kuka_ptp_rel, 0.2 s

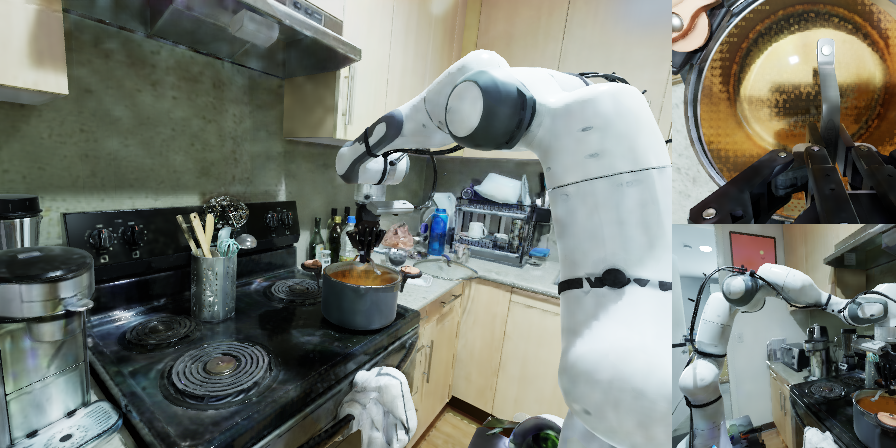R joints -14 19 -20 -96 6 114 -17, 554 -338 171, 0 0 -100, 32 95 0, 14. Camera 77 464 432, 58 -79 -17, -80 -60 6

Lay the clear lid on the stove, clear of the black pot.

PTP_REL {A1 0.05, A2 0.39, A3 0.13, A4 1.78, A5 0.04, A6 -1.29, A7 0.34}
GRIP(0.3)
